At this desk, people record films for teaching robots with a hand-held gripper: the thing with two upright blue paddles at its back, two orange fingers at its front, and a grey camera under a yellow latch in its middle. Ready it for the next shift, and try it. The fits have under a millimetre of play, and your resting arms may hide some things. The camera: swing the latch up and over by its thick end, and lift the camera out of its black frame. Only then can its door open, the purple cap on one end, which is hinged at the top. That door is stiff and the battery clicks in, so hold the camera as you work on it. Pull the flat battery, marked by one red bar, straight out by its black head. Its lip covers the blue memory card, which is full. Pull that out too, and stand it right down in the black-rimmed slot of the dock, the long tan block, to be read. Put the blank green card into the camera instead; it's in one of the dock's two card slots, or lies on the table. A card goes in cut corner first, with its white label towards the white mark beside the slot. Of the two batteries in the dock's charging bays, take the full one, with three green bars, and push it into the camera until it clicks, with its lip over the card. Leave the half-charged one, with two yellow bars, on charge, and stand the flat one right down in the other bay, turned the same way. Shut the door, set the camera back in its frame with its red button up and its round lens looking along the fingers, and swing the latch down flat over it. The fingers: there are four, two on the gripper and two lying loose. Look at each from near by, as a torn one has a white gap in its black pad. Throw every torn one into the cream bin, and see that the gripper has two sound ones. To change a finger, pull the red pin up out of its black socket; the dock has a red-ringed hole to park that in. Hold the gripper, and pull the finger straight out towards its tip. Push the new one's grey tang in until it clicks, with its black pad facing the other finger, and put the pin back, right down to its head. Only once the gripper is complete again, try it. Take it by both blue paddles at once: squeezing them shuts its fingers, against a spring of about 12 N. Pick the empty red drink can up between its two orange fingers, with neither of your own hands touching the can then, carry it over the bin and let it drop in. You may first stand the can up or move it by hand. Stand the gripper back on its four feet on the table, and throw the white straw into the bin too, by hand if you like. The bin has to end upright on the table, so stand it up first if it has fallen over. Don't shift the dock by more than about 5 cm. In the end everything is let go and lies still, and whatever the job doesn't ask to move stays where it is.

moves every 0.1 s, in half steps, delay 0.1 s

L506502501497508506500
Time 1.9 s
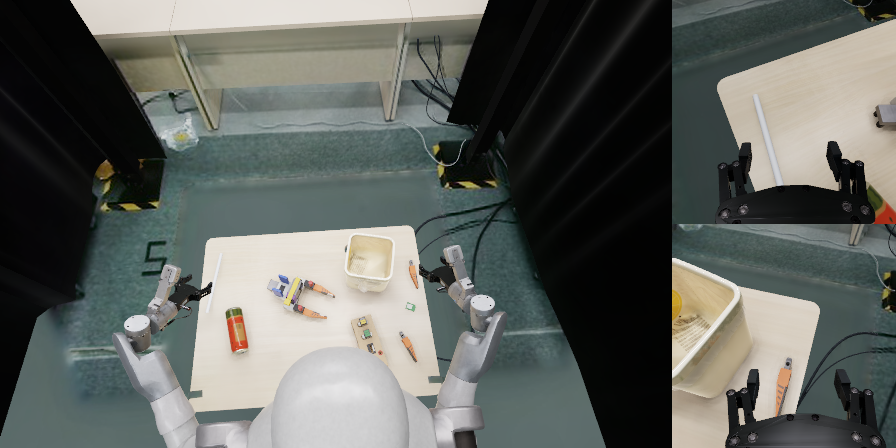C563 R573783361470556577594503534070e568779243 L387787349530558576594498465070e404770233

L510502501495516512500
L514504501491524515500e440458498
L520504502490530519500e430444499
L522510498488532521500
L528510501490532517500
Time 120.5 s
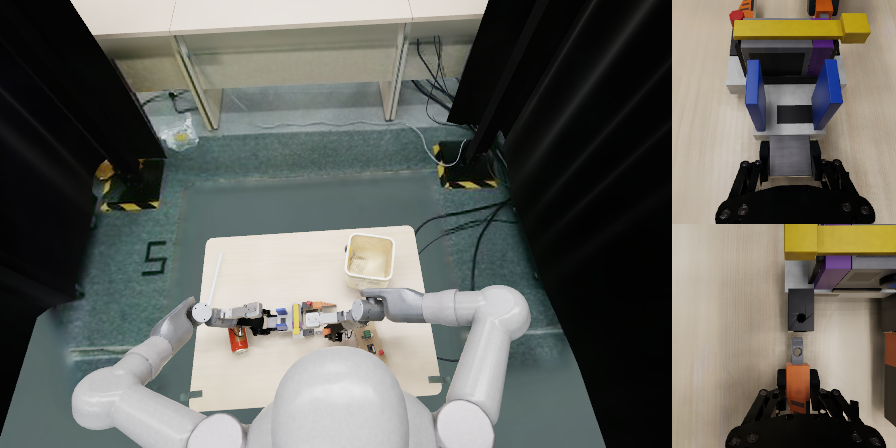C563 R488820314451587495491501600020e587721306 L443820322577564506508500400036e378722264

hold
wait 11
R498500500
R496502500
R494502499
R494500499
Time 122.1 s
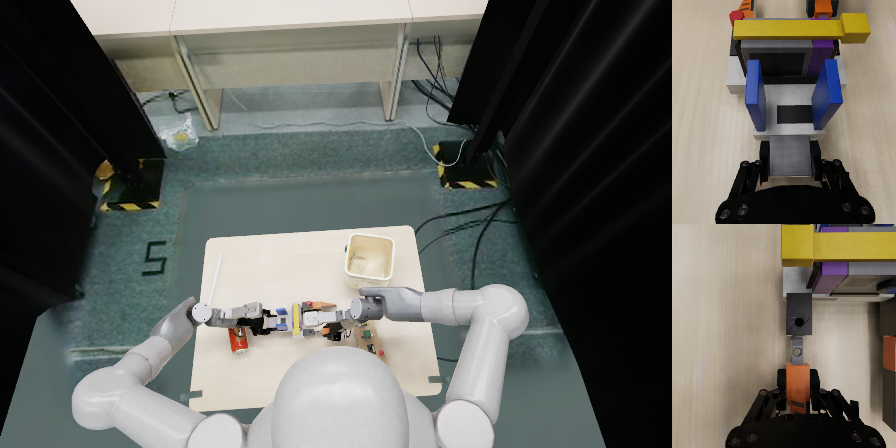C563 R487820315451587494491501600020e586721306 L443820322577564506508500400036e378722264

R490502497
R488502497
R490502497
R494500497
R496500498
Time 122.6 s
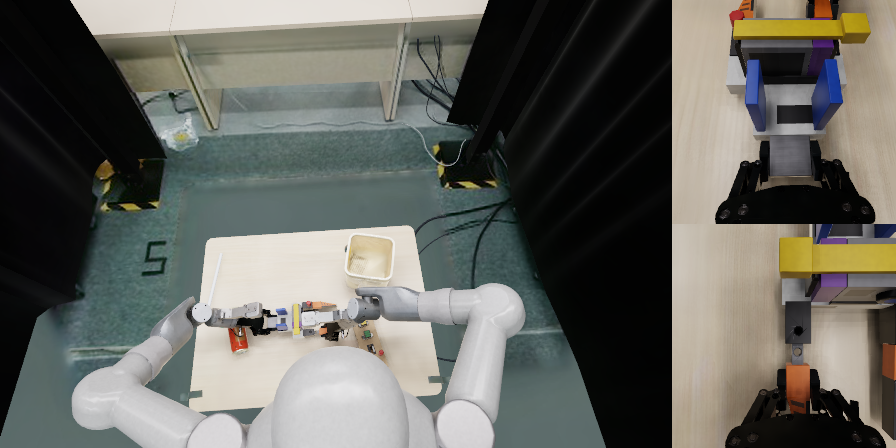C563 R485820315451587495491501600020e584721307 L443820322577564506508500400036e378722264

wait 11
R492500497
R486500497
R484500499
R486500499
R492500497
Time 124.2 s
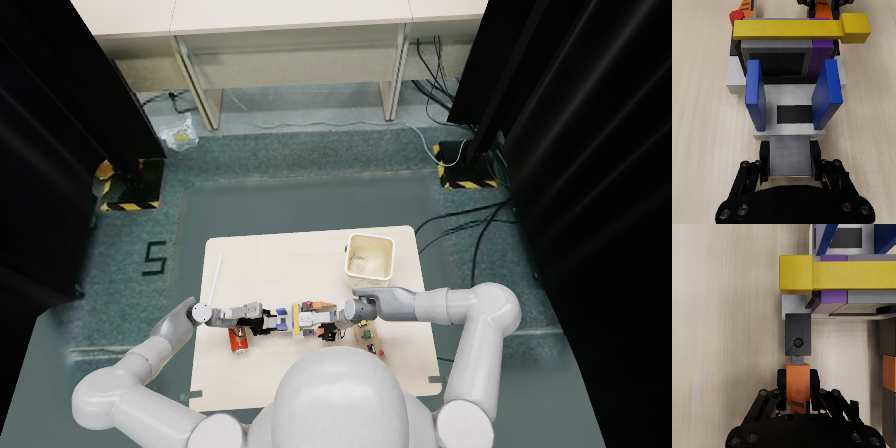C563 R483820314451587495491501600020e583722307 L443820322577564506508500400036e378722264

R492500497
R488500499
R490500499
R496500498
hold
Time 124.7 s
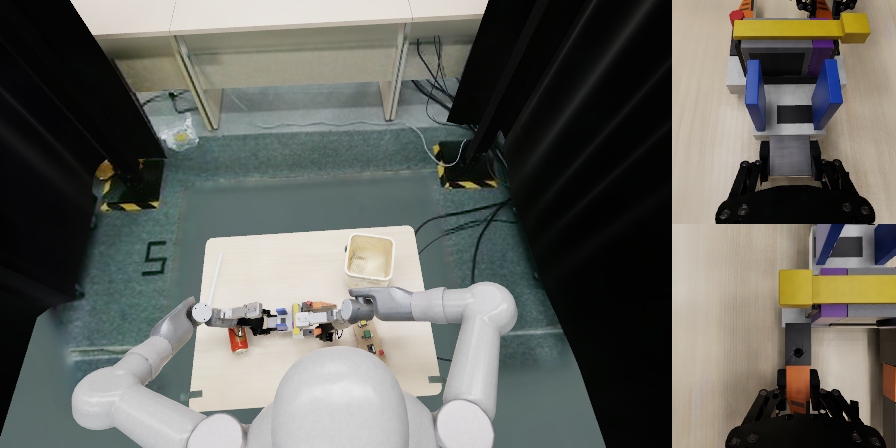C563 R481820314451587495492501600020e581722308 L443820322577564506508500400036e378722264

R498500498
R500500498
R500500498500500500514
R500500498500500500513
R500500500500500500511
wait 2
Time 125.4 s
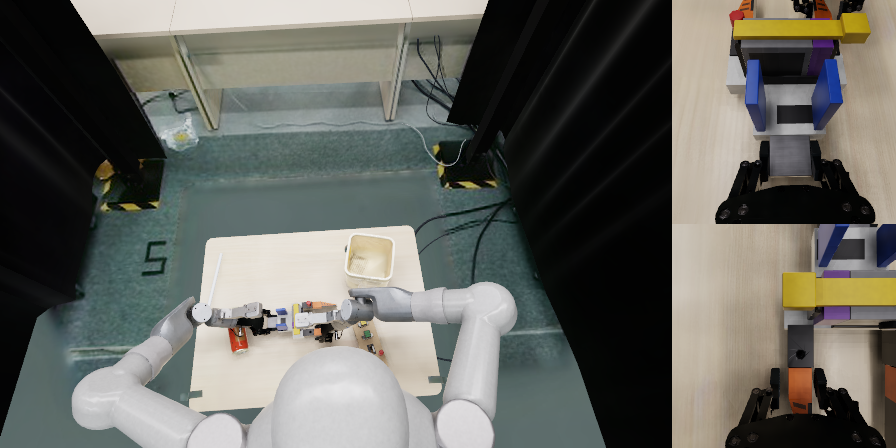C563 R481820314451587494491502600031e581722308 L443820322577564506508500400036e378722264

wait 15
R504474500
R510448501
R531434495504486496500
R553436489509472493500
R565450488509468491492
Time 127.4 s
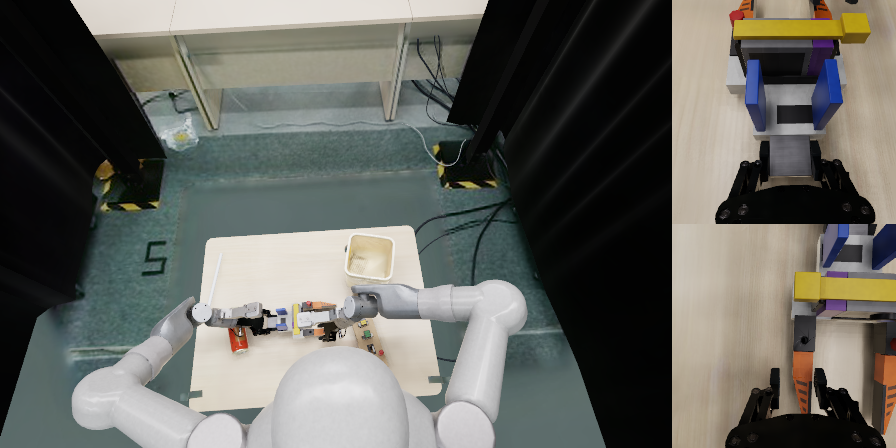C563 R485811312454588492484501599032e585716307 L443820322577564506508500400036e378722264

R565462488509468491492
R541478492507480495495
R541482490507480495500
R558482481507468493500
R568482482507464491500
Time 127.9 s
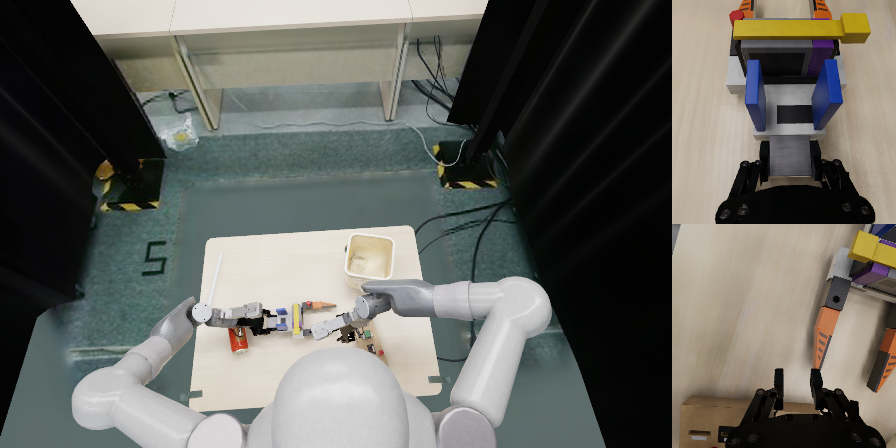C563 R499804309463592487460496591025e591703305 L443820322577564506508500400036e378722264

R568486484507466491500
R568490482505466492500e530480477
R568494480505464492500e534490475
R566500478503466492500
R564504478501466492500
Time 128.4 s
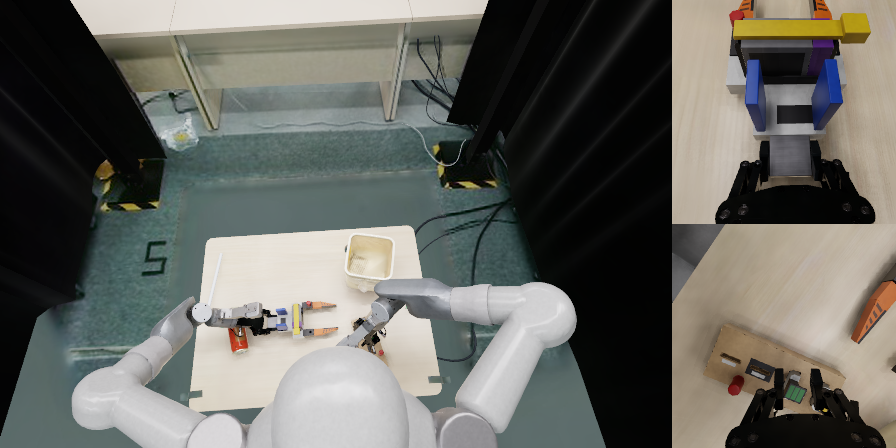C563 R517802304475595482431496573025e598696300 L443820322577564506508500400036e378722264

R539504488500480496500
R533506491500484498500e526516484
R537508487500480496500e528524483
R532510483498482498500
R523506486498484500500
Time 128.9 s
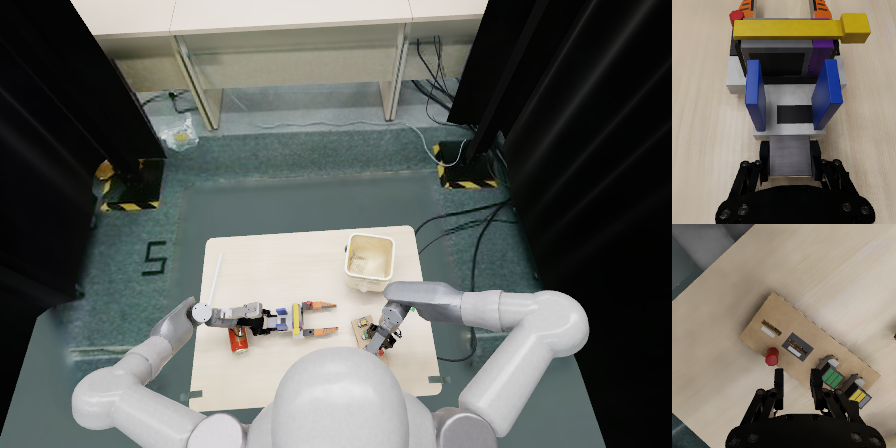C563 R528803301484596479418499557025e603697296 L443820322577564506508500400036e378722264

R517512488498490498500
R511514491e513524493
R507514491500494500500e513530493
R503512488
R503510490498496500500
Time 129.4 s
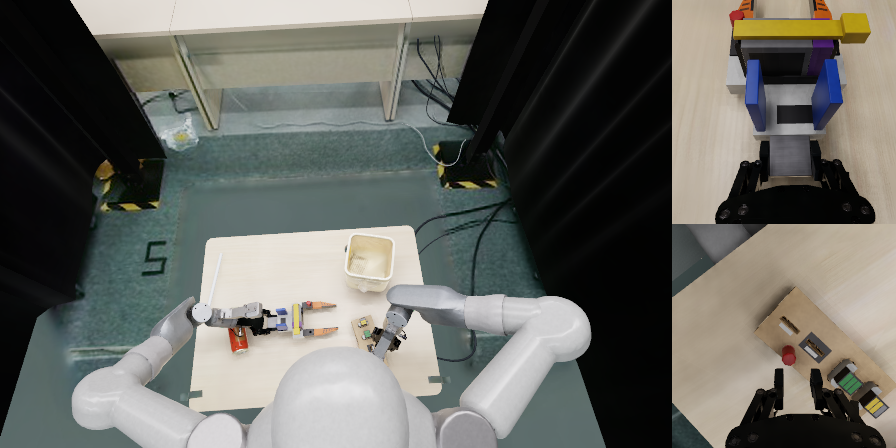C563 R532806300487597478414499550025e605700295 L443820322577564506508500400036e378722264

R505510492
R505512492498496500500e506520497
R503510492e506520497
R501504494
hold
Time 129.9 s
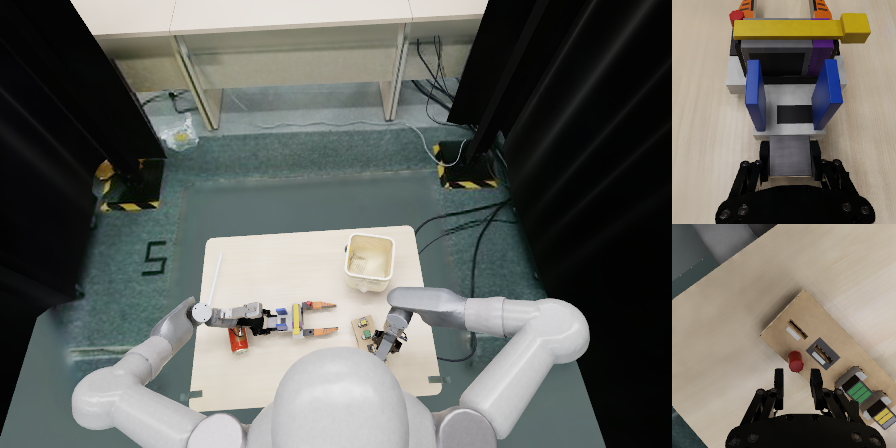C563 R533809298487596477412500548025e606703294 L443820322577564506508500400036e378722264

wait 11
R498510496
R498518496
R499520494
R498516496
R498514496
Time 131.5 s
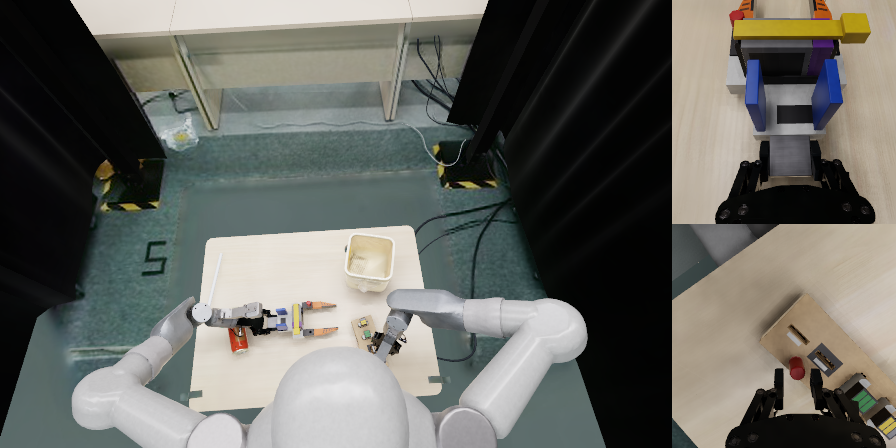C563 R533811297487596477412500548025e606705295 L443820322577564506508500400036e378722264

R498514498e500518500
R500514496e500520500
R498514496
R498512498
R498506500
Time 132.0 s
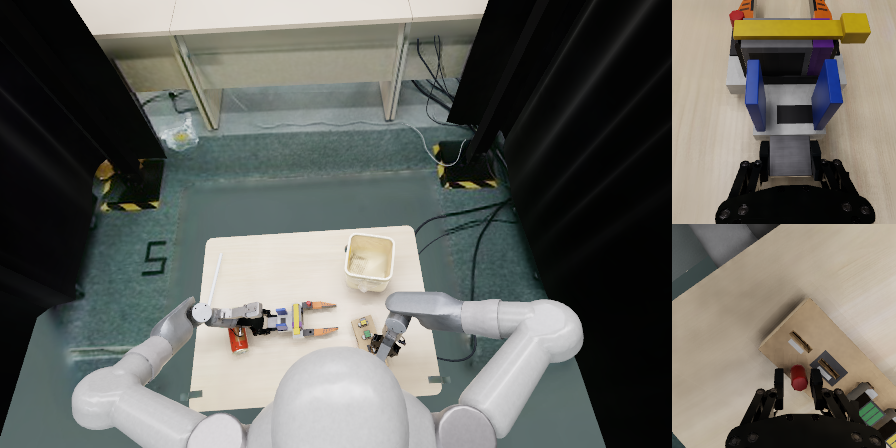C563 R532814297487596477412500548025e606707295 L443820322577564506508500400036e378722264

hold
hold
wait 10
R500500500500498500476
R500500500500498500476
R502500500500500500486
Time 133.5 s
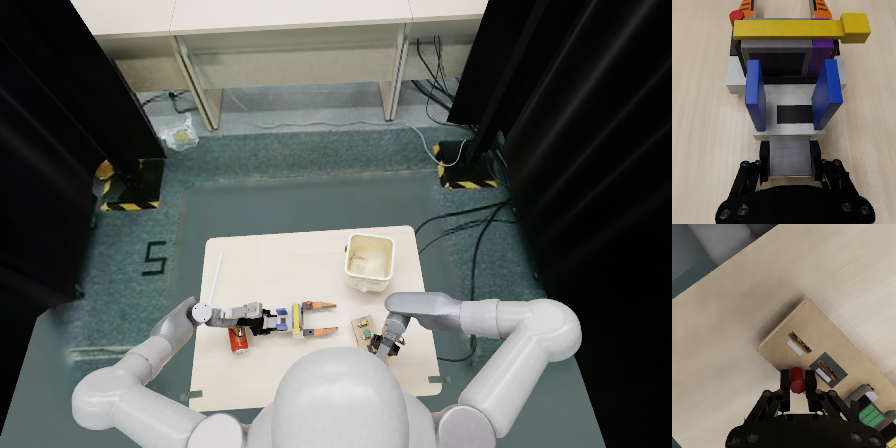C563 R532815297487596477412500548014e605707295 L443820322577564506508500400036e378722264

R502500500500500500487
R502500500500500500487
hold
R502484500
R502468500
R496444502
R489428505502502500490
R464440517504512500490
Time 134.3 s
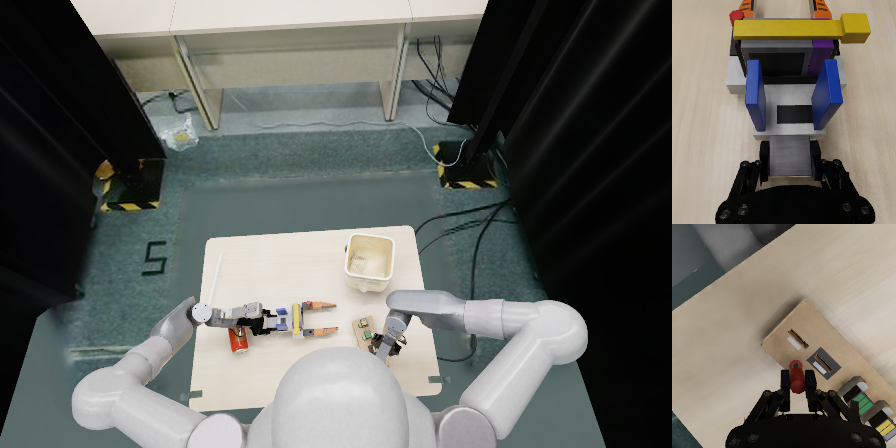C563 R532808296488596476412501548014e606705294 L443820322577564506508500400036e378722264

R442458523504520500490
R432468522502520500490
R457480514502512500490
R455486514502512500490
R440486516500520500490
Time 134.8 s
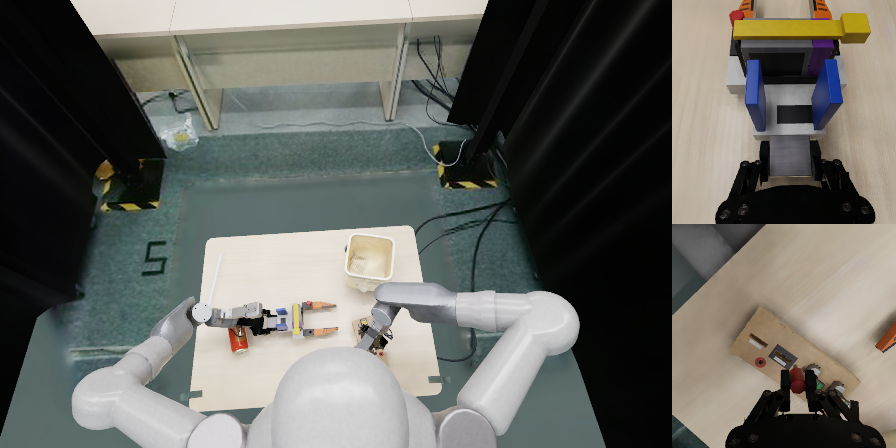C563 R520799300485597480421501561014e601702298 L443820322577564506508500400036e378722264

R428484519500522500490
R455492510500514500490
R453496512502512500490
R438496516500520500490
R424494517500522502490
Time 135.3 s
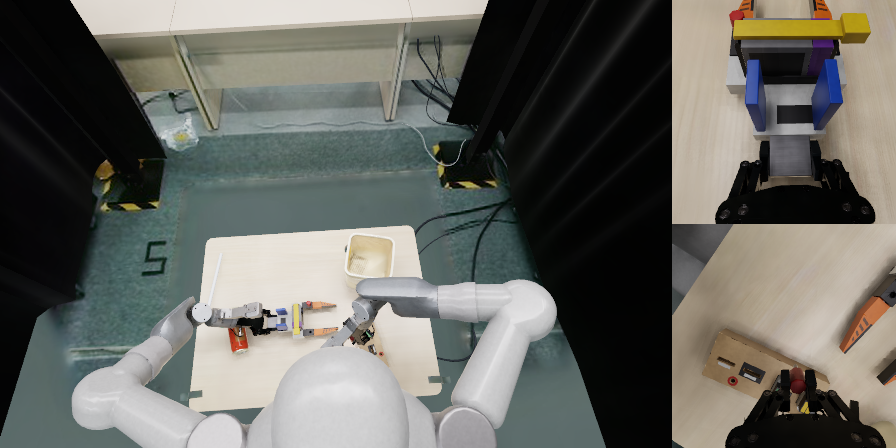C563 R507797305483597483433501574014e592704305 L443820322577564506508500400036e378722264

R453498510500514502490
R455502508500514502490
R440506514500522500490
R426506517500522502490
R453504508498512502490
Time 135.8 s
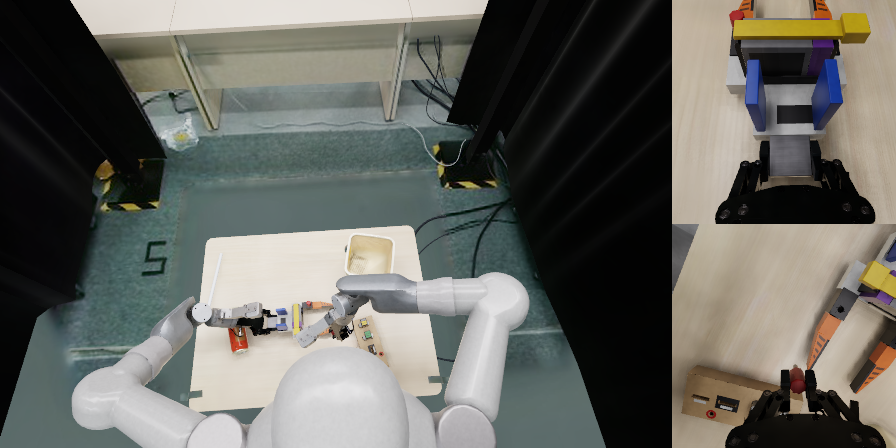C563 R492797309479597487448500585014e581709309 L443820322577564506508500400036e378722264

R457510506498512502490
R451514511498518502490
R447514509498516502490
R457510506498512502490
R466508503500510502490
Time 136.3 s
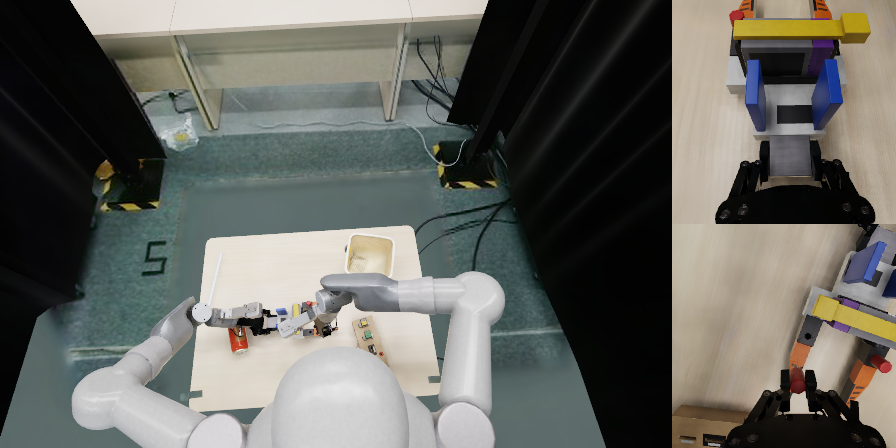C563 R481800312477597489460501592014e572715312 L443820322577564506508500400036e378722264

R476512502500506500490e478504504
R484514499498504500490e482498502
R492514503
R492510503
R492512499500502502490
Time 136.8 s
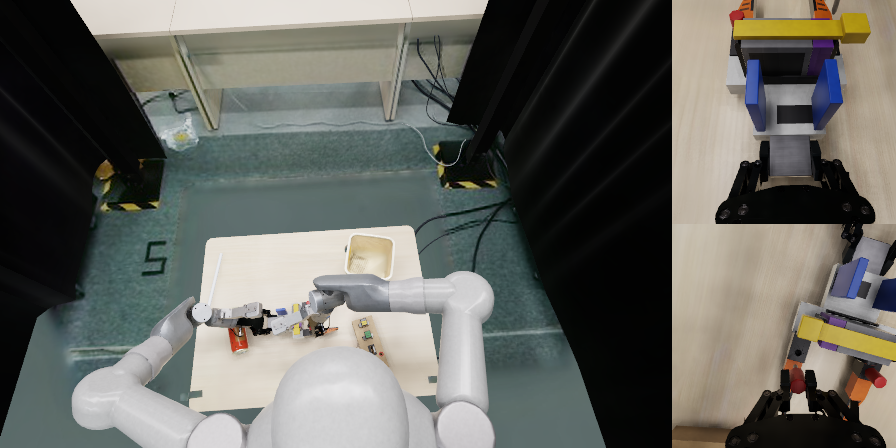C563 R476803313476597490465501594014e567717312 L443820322577564506508500400036e378722264

R492512499
R494510499
R492508501e490494503
R494506497e492492503
hold
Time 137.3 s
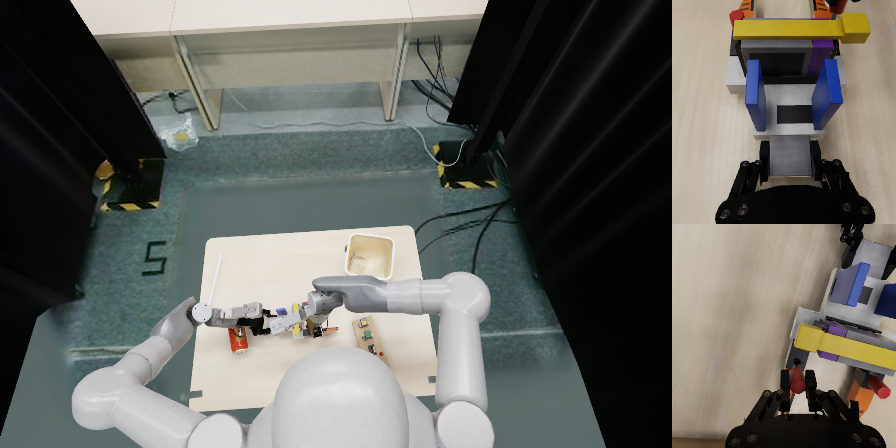C563 R475806313476596490466501594014e566718312 L443820322577564506508500400036e378722264

hold
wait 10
R500504500500502500490
R500510502
R500510500
R500506500
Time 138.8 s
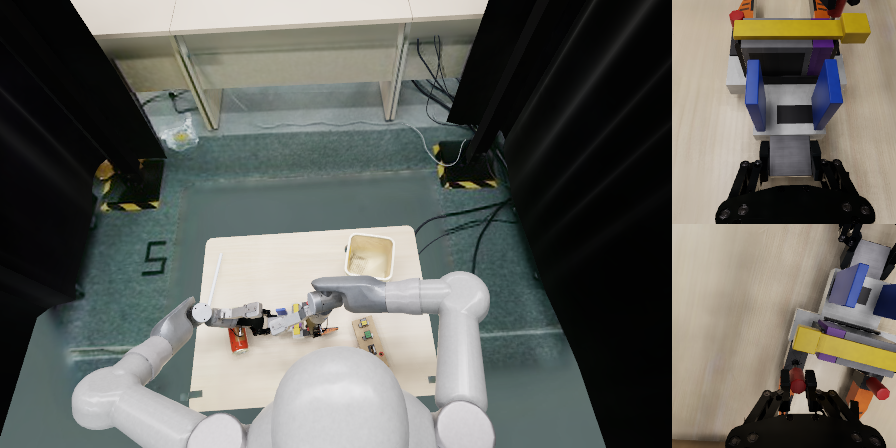C563 R475807314475596491466500594014e566718312 L443820322577564506508500400036e378722264

hold
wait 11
R500502500
R500506500
R500506498
R500506498
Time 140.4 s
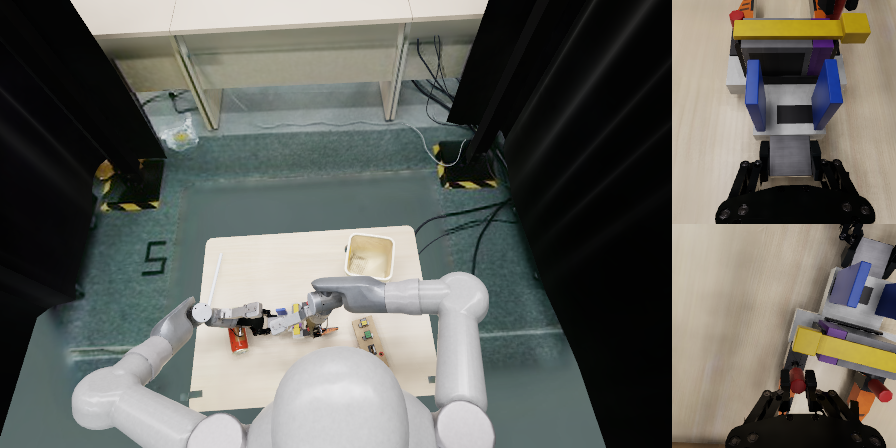C563 R475808314475596491467501594014e565719312 L443820322577564506508500400036e378722264

R500508500
R500512500e492494501
R500508498e492492501
hold
hold
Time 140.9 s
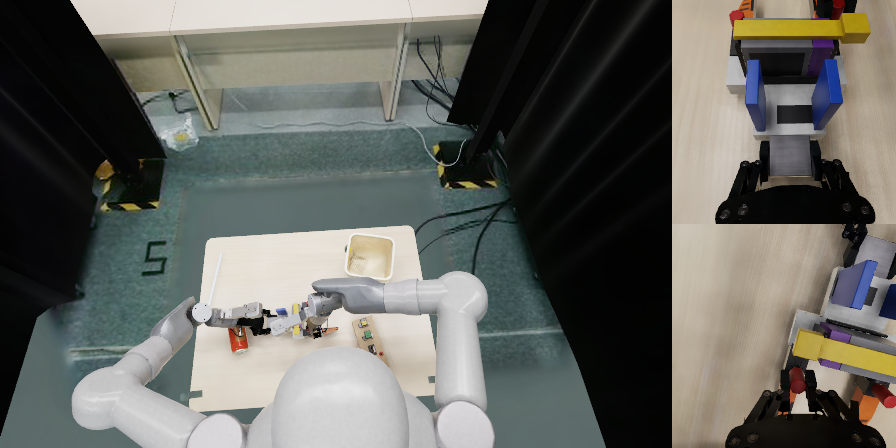C563 R475810314475596491467500594014e565719312 L443820322577564506508500400036e378722264

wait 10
R500506500
R500512500
R500516500
R500516500
R500512500
R500512500
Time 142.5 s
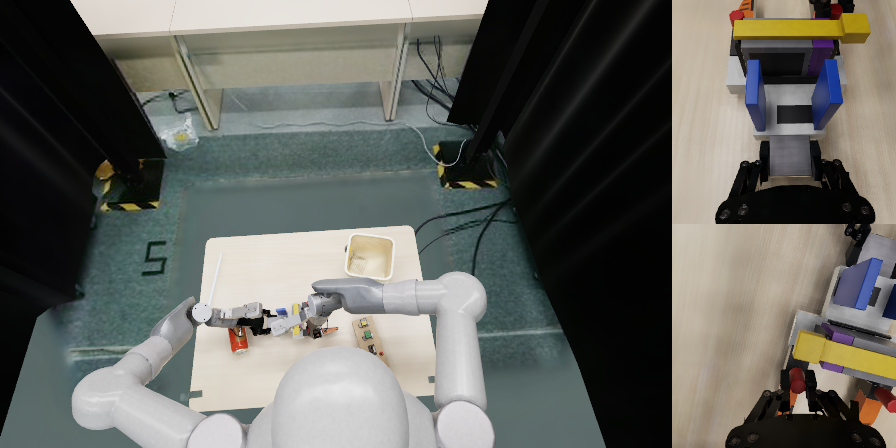C563 R475812314475596491466501594014e564719312 L443820322577564506508500400036e378722264

R500514500
R500512500500500498514
R500506500500500498513
R500504500502500500510
hold
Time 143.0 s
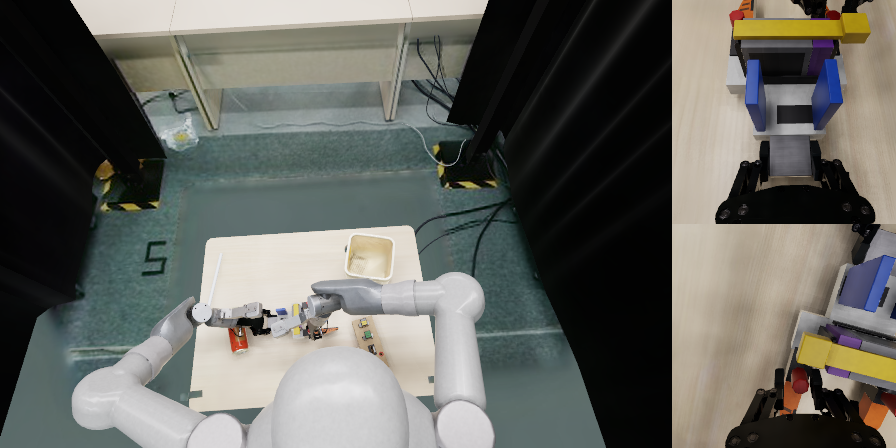C563 R475814313476597490466501594025e563720312 L443820322577564506508500400036e378722264

hold
R499500506
R499500506
R500500504
R498500504
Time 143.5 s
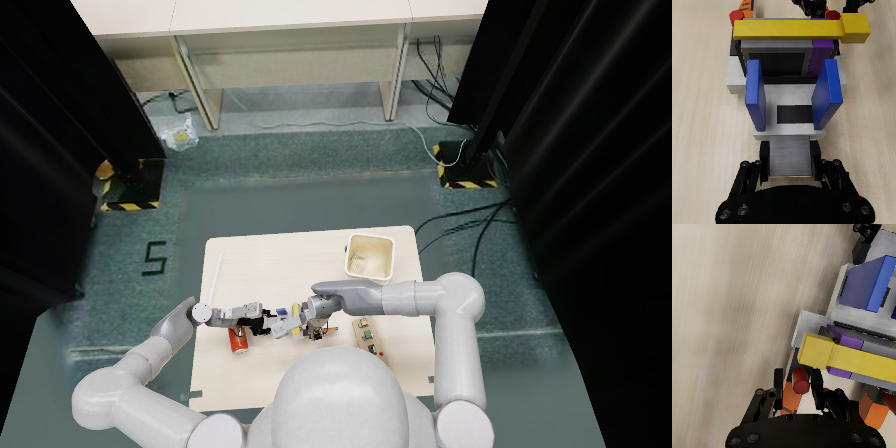C563 R475814313476597491466500594026e564720312 L443820322577564506508500400036e378722264

R498500504
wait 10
R504472500
R508444501500504502500
R506450503503516512500
R506470505504526522500
R509488493500530524500
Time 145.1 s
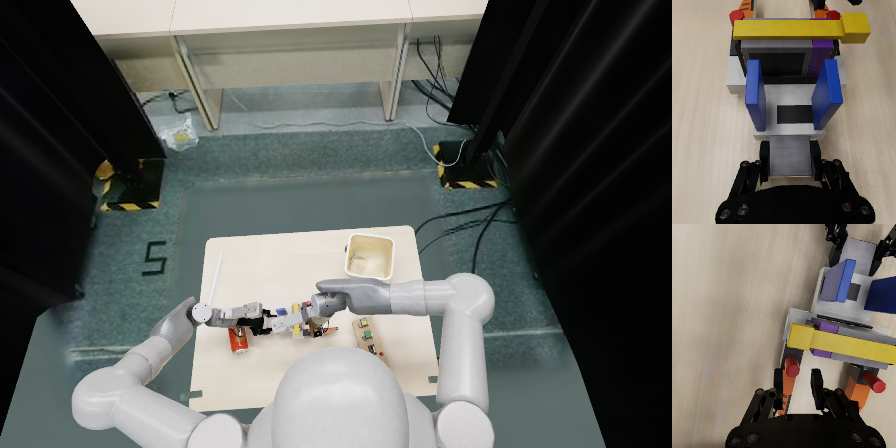C563 R475806314469595496474496596026e570720311 L443820322577564506508500400036e378722264

R507494491502530524500
R505496488500530526480e564546464
R507498487498530526480e560540459
R509494493500528526489
R507494489497528528500
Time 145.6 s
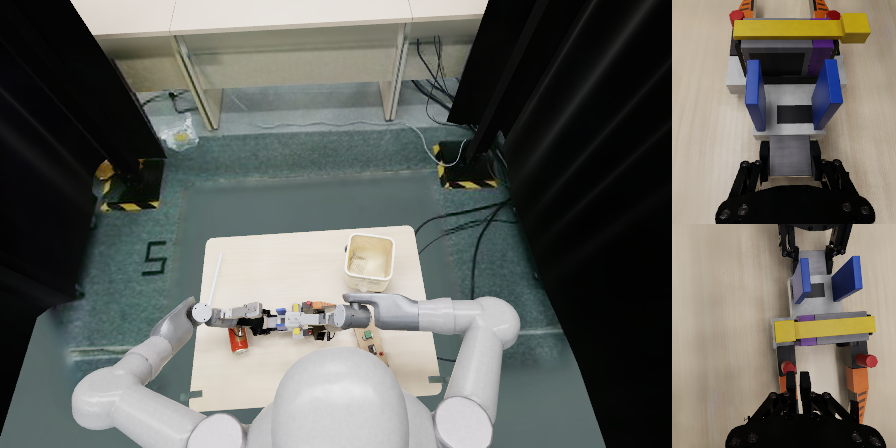C563 R476803314448585510503490600003e587733302 L443820322577564506508500400036e378722264

R509494491495528528500
R511494489495526528500
R513490489495526528500
R513488487495526530500
R503500488496514518500
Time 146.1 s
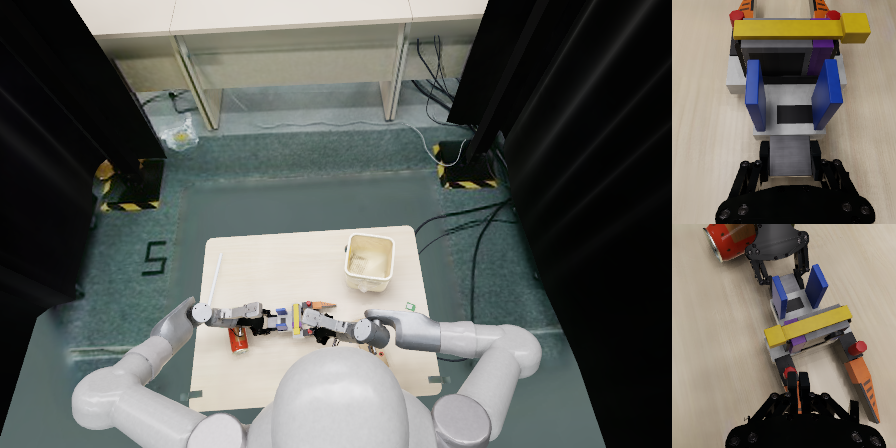C563 R477800314431569524529496596002e599741289 L443820322577564506508500400036e378722264

R497514490495504506500
R490512495
R491512493
R489512493500502502500
R488512495
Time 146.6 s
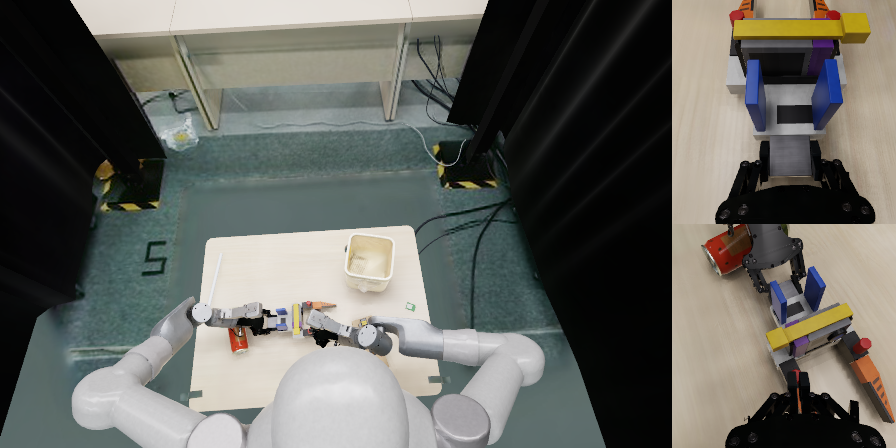C563 R476801313429565526534500594002e601744286 L443820322577564506508500400036e378722264

R491512493
R494506495
R496504496
R498502496
R498502496
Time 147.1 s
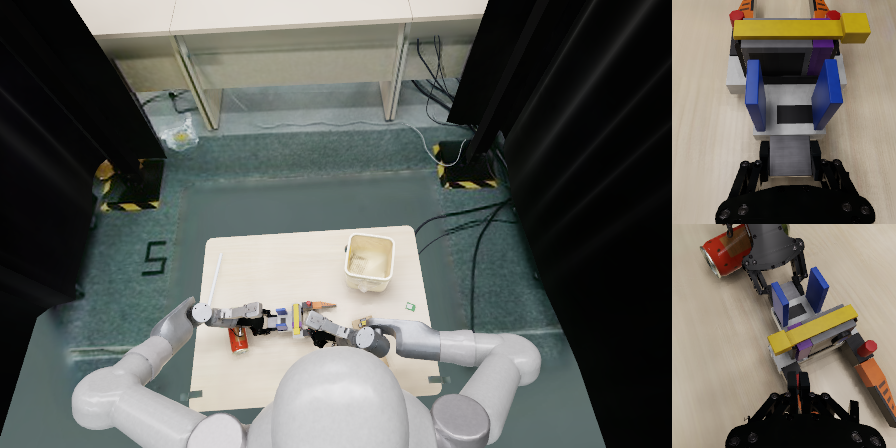C563 R475803312429565527535500594002e600746286 L443820322577564506508500400036e378722264

R498502496
R498502496
R498500496
R498500496
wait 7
R490516497
R482530494
R474536494
R472536495498500500500
R468522497
